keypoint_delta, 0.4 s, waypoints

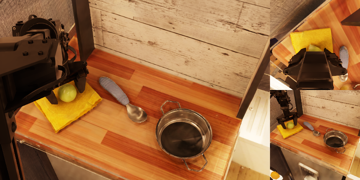R -131 578 397, 1 100 0, 87 -1 49, 44. Camera 605, 0 82 57, 100 0 0

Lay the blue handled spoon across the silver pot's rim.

R533453508496496491484503493
